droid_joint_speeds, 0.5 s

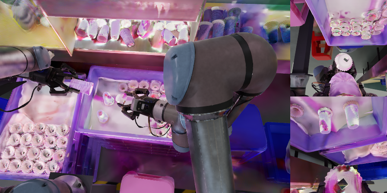R joints 107 -35 133 -243 -43 -22, 389 155 7, 34 86 -37, -92 39 5, 56. L joints 106 -65 117 -94 -149 142, 403 323 82, -12 -93 -34, 99 -13 0, 42. Camera 72 3 751, 41 7 -91, 9 -100 -4

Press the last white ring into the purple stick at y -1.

[0.07, 0.10, -0.37, -0.20, 0.20, 0.38, 0.81, 0.00, 0.00, 0.00, 0.00, 0.00, 0.00, 0.98]
